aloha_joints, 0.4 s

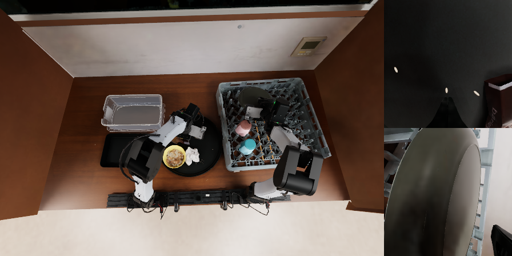R joints -17 97 52 9 -16 -98, 455 -338 119, 82 4 -57, 57 -4 82, 73. L joints -31 115 78 -46 -3 74, 339 53 30, 11 -2 -99, -96 27 -12, 0. Camera 35 25 895, 36 0 -93, -4 -100 -1
[-0.534, 2.002, 1.362, -0.812, -0.056, 1.295, 0.00, -0.295, 1.700, 0.902, 0.155, -0.274, -1.702, 0.76]

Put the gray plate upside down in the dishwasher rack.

[-0.533, 2.000, 1.328, -0.808, -0.052, 1.296, 0.00, -0.284, 1.698, 1.090, -0.214, -0.212, -1.780, 0.89]
